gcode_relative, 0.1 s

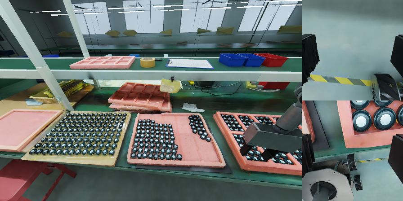R 604 -438 125, 0 0 -100, -25 -97 0, 72. L 405 450 -331, 23 1 -97, 1 -100 -1, 72. Base. Camera 367 -1 585, 82 2 -58, 1 -100 -2

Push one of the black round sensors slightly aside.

M100 (base) 4.5 1.6 0.1
